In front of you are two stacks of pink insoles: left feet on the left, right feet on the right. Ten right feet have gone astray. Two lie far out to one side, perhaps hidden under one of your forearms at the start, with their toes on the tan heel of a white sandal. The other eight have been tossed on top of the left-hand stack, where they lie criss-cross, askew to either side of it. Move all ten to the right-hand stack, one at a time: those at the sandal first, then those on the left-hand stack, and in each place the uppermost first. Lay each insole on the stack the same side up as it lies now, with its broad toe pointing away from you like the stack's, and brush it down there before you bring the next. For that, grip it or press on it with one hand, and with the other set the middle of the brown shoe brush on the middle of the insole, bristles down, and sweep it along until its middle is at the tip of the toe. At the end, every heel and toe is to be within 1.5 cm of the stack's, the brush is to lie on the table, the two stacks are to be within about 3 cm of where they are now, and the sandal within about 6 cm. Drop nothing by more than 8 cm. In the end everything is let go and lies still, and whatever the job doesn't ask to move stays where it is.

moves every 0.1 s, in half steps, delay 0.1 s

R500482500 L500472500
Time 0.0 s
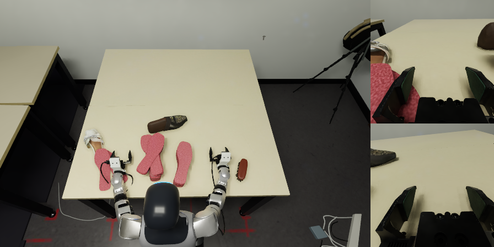C557 R553774388495511599600506505082e541750304 L416772381496506600600499504082e435759293

R502462498 L500446498
R505444493498502500500 L484430472498514498500
R507424491498504500500 L471428445498528496500
R520418481498506500489 L453454413487520495490
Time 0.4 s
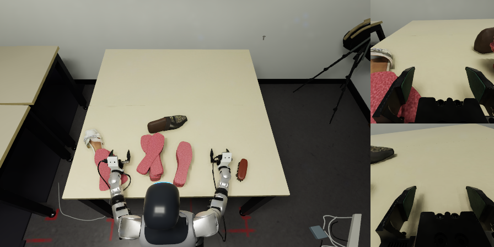C557 R555773385496518598600507502082e543753298 L415766377500509600600500500082e432759288

R527426473494508499489 L451480397479504492490
R541436455488514499493 L449496397473486495494
R552444443482518500500 L448498406471476497500
R558452434480518500500 L449502416472470499500
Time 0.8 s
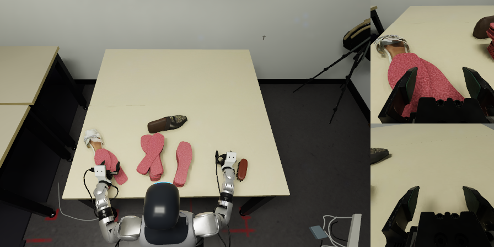C557 R561766377503529596600506495071e548753290 L406765360502524597600497498073e425756274

R560460430478518501500 L450504417472470501500
R562466428478520501500 L458504433478474501500
R562468428478520499500 L465502446482480502500
R562472430480520498500 L476496471492486503500
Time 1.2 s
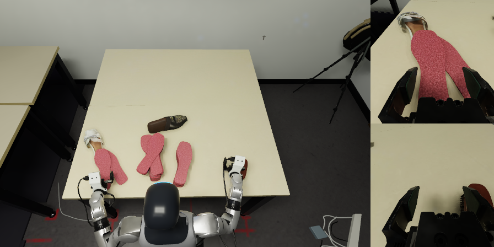C557 R571764364514546588598504483071e554751283 L400768346488540591599498514073e424754265

R560474434480520498500 L484496484496492502500
R548474450486516498500 L489494493
R540474463490512497500 L489496493
R524478481498506498500 L491496493
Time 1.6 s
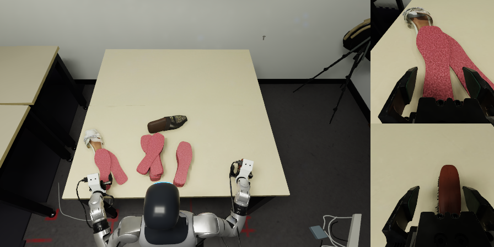C557 R579763353522559578596500473071e557748280 L398768344484542589598500517073e424754263

R515478494 L491496493
R508478503508502497500 L493496495
R507478505508502497500 L496498498
R507478505508502497500
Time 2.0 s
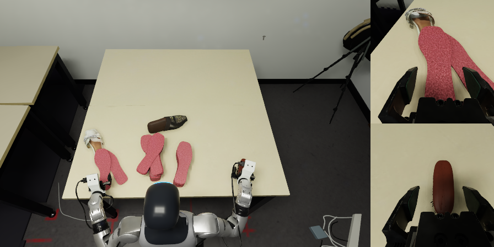C557 R581763350523561576596500471071e558747280 L397767344483542589598500519073e424754263

R507480505508502497500
R505482505506500497500
R502486504
R502492504
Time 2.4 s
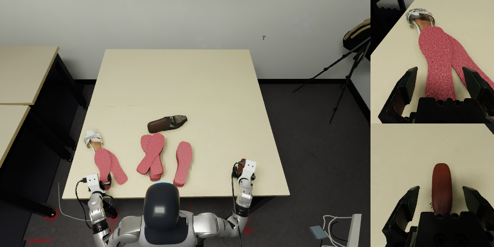C557 R582761351524559577596499470071e558747280 L397767344483542589598500519073e424754263

R500496502
hold
hold
hold
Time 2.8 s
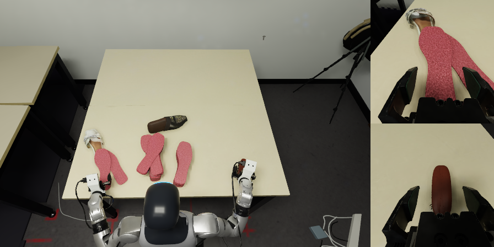C557 R582760351525558577596499470071e558747280 L397767344483542589598500519073e424754263

R504520502 L500522498500502496500
R506538501 L502540498499504492500
R504538502 L504536500501504494500
R504538500 L504534500500504496500
R504536500500502500500 L504530502500504496500
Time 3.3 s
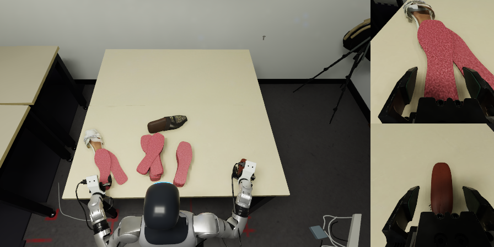C557 R582764352524558578596500471071e558748278 L397772343486543589598496518073e425754263

R504540498 L504532500
R504532498 L504528502
R502524496 L506520503
R502522496 L504514503
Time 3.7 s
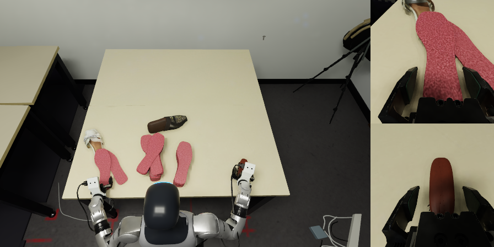C557 R583769352525557578595500470071e556749277 L397777343487544589598494517073e426755263

R500524496 L506512503
R502526496 L506510503
R500526496 L506510503502502500500
R502520496 L504508503
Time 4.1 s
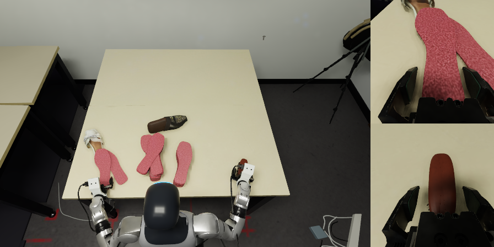C557 R583772352525557578595500470071e556750277 L397779343487544589598494517073e426756263

R500516496496500500460 L504506503502502500471
R500512496496500498460 L506506501500502498471
R500510496498500498468 L506506501500502498483
R500508496498500498482 L506506501498502498487
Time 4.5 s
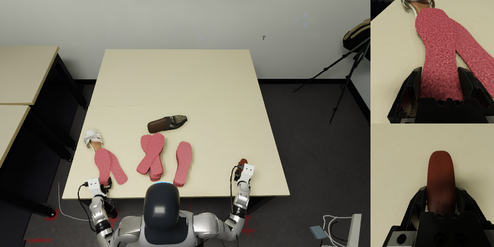C557 R583773352525557578595500470043e555750277 L397779343487543590598494517057e426756263

R500508496498500500482 L506506501498502498487
R500508496496500500483 L506506501498502500487
R500508496 L506504501
R500508496 L506504499
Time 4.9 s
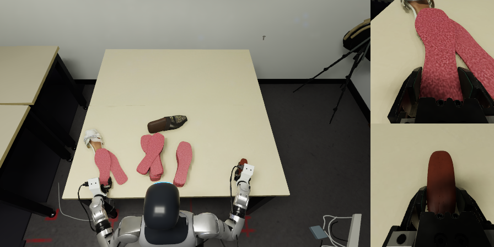C557 R583773352525557578595500470043e555750277 L397779343487543590598494517057e426756263

R500506496 L504504500
R500506496 L502504500
R500506496 L502504498
R500506496 L502504498
R500504496
R500504496
R500504498
R500504498
R500504498
R500504498
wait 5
R488478503500492500490 L502474500
R477454509500486500490 L504450500
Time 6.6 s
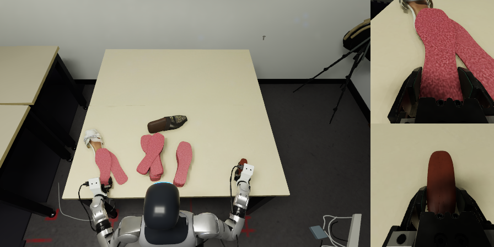C557 R583773352525558578595499470043e556750277 L398779343488543590599494516057e426756263

R456424519502472502490 L525418493502506496490
R440398536510460501490 L541390491508512497490
R433394548516454500490 L567376490512518497490
R428412551516452500490 L581382486512522497490
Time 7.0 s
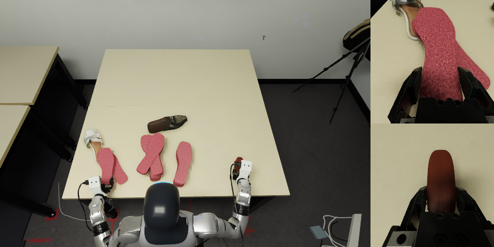C557 R576766352512563576599499485043e560745279 L404770341495547588599490511057e425754261

R423438548514450500490 L595398488510524497490
R423454546514450500490 L604410491508526499490
R423456548516450502490 L615436502506528503490
R423454550516450500490 L622456507505530507490
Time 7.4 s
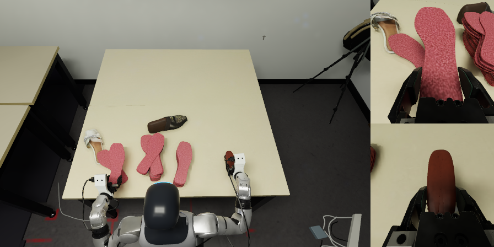C557 R564761358489563577599501513043e563740283 L421755339510544589599486496057e423753262

R425454549516450500490 L627482515501530510490e485494540
R427458547514450500490 L631496518499532510490e479486541
R429460545514450500490 L632500522499530508490
R431462543514450498490 L634498526501530506490
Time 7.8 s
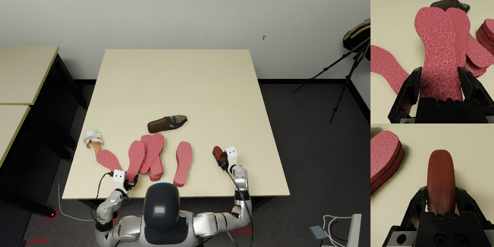C557 R551758364466562571591504541043e564735290 L443752341523546586597493478057e421753271

R432460540514452498490 L626500525499528506490
R434462536514454498490 L621508519497526506490
R446462533514462500490 L593508517497518504490
R457468527514468500490 L572510511497514504490e517492556
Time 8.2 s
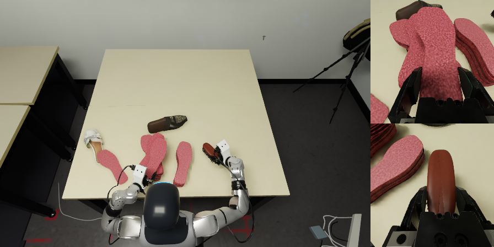C557 R540756369448561560578504563043e562732299 L465752345536547581592498460057e423753286

R474472519512480501490 L535504508e504490530
R486468516514488500490 L511496509
R490466513516494500490 L497490510502494498490
R490460515518494502490 L494486513504494498490
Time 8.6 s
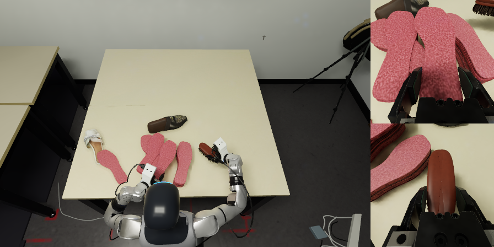C557 R537757370444562554572505569043e560731302 L473755345540551576589499454057e424752291

R488460516518494502490 L494484513505494495490
R490460515516494502490 L495484511505496495490
R494466513514496500490 L495486511506496497490
R495476507510496501490 L495490507
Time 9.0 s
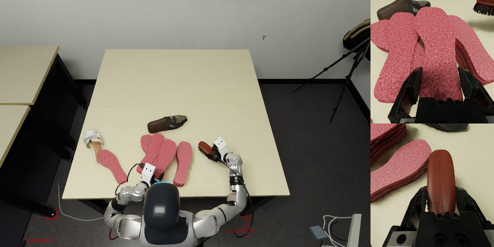C557 R536754372443560556571502570043e560731302 L472754346539550577590498455057e424752292

R498488504 L497494504
R500494502 L498498502
hold
hold
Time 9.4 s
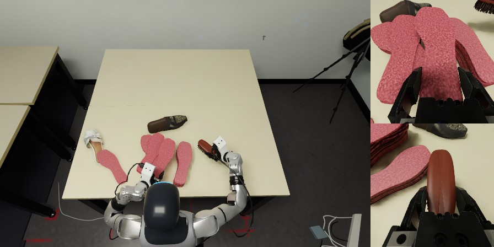C557 R536752372442558557570499571043e560730303 L472753347539549578590499456057e424752292

hold
hold
L526502511502504500490
L551502520504508502490
L580512525505506505490
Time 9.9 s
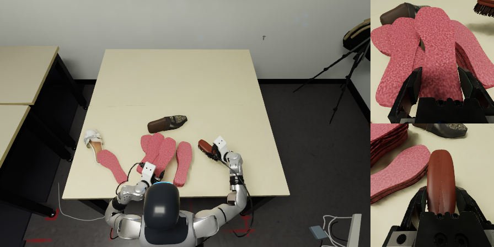C557 R536752372442558557570500571043e560730303 L474752348540547579589499455057e427753294

L591524521503500510490
L593534505499488512490
L584536494497476512490
R477496495498498502490 L571536485497470512490
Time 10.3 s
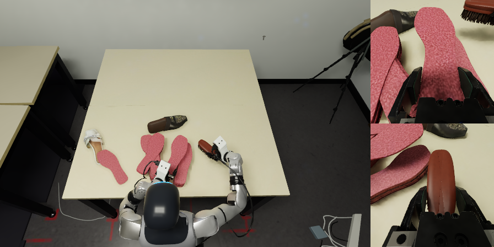C557 R536752372442558557570500571043e560730303 L490755351537546581591502458057e441756301

R454492489498496504490 L556534483498468514490
R419490478499490508490 L537538485495474513490
R397492468501486512490 L521544487491482509490
R392502459499484512490 L505540493495490507490e522516467
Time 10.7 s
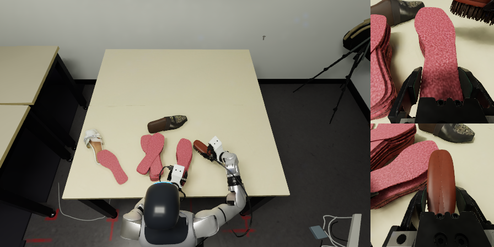C557 R527751371438556555567501574043e559732303 L499761349520550584596506474057e456759300

R396508456499486510490 L507528493e516516468
R421510461499490508490 L503514496
R440514467499492506490 L504502500
R467508480 L503504496
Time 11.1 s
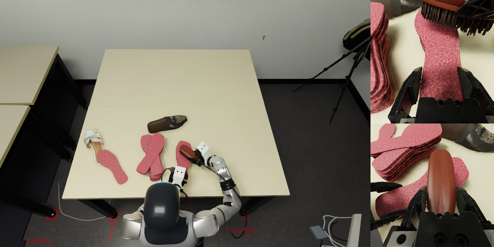C557 R511752364431552550561505579043e557737302 L500765349516552584597507477057e458761296

R482506488 L505504493
R493504495 L505504493
R495506495 L505504493
R495506495 L505504493
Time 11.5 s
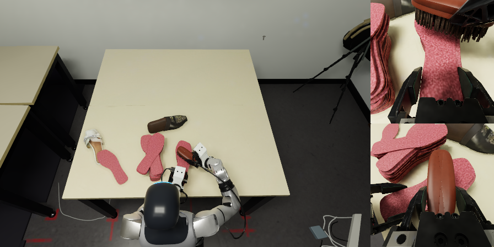C557 R509752363430552550561504579043e556739302 L500765349515552584597507478057e458761296

R496504497 L505502493
R498502496 L503502496
R498504498 L503502496
hold
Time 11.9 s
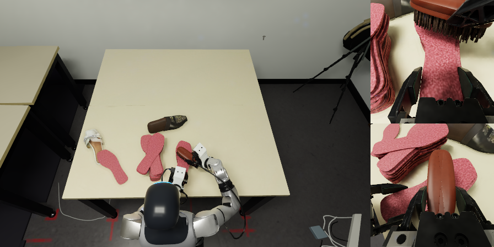C557 R508752362430552549560505580043e556739302 L500765348515552584597508477057e458761296

hold
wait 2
R485508494500498500490
R468512488500494500490
R466524486500494500490
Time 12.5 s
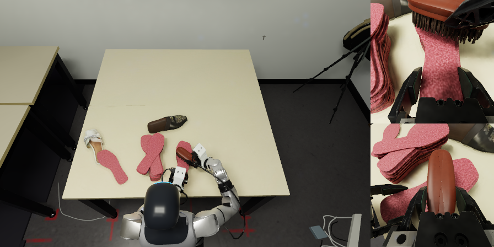C557 R507753362429551549560506580043e555740302 L500765348516552584597508477057e458762295

R477532491
R488532497
R494526501
R499516510
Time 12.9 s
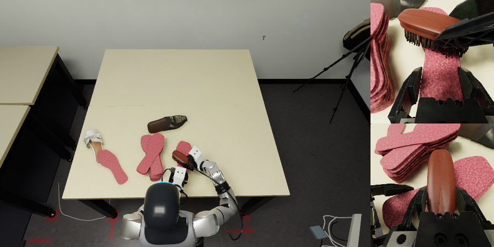C557 R503757360428551547558507581043e554742301 L500765348516552584597508477057e458762295

R504512516
R506512532498506496490
R508512545498510496490
R508510564498512496490
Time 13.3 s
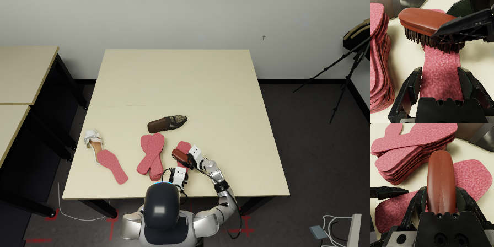C557 R502758364428550548558506581043e552742303 L500765348516552584597508477057e458762295

R511510575496516497490
R514512583496516497490
R514512585496516497490
R514512579496516497490
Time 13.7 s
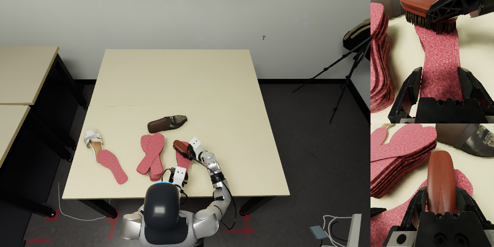C557 R503758377432550554565507576043e546739311 L500765348516552584597508477057e458762295

R513512571496514497490
R513512555498512496490
R511512543498510496490
R509512523498506496490
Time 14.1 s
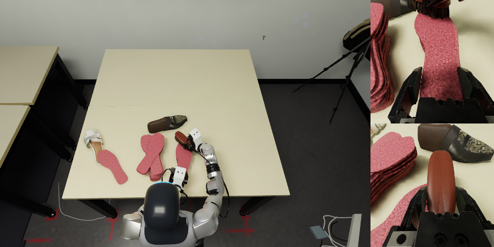C557 R504758389437550559571508570043e539734318 L500765348516552584597508477057e458762295

R505512509
R504510502
R502510500497500494490
R502510498497500494490
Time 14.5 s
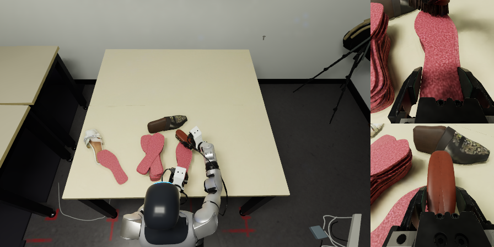C557 R505758391437550560572508569043e537732320 L500765348516552584597508477057e458762295

R502508498
R502508498
R502508498
R502506498
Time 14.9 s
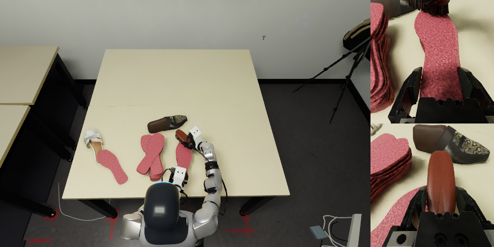C557 R505758391438551559572507569043e537732320 L500765348516552584597508477057e458762295

R502504500
R502504500
R502504500
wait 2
R502478498
R502454496
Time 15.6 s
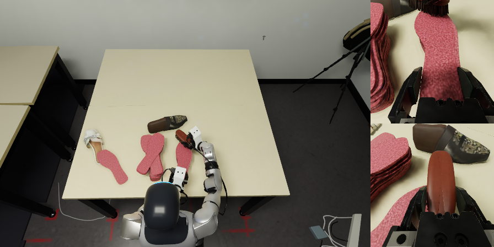C557 R505759391438552559572507569043e538732320 L500765348516552584597508477057e458762295

R531444476500498498490 L500500502500500500514
R552436461506496499490 L500498502
R535442472510494503490e549496476 Le505502495
R532448466511490505490 L504476514502504500491e511492511
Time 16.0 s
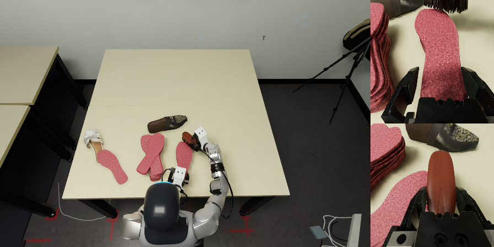C557 R515756387444559559575505566043e545731317 L500765348516552584597508477068e459761296

R555460455510490503490 L505452528506508497490
R584462445510494499490 L483432546511506495494
R572456445512490501490 L464428551511504493500
R551454459514490502490 L421448546511494493512
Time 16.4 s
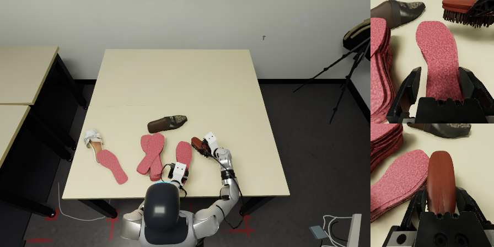C557 R528756377446562557574503567043e555731309 L499759353519549585596509473060e459759299

R539456473515490504490 L392466539511488489512
R509458491515490506490 L371478532513482488508
R500460500515494506490 L371476530514480486500
R491466505513494506490 L372474524512474486500
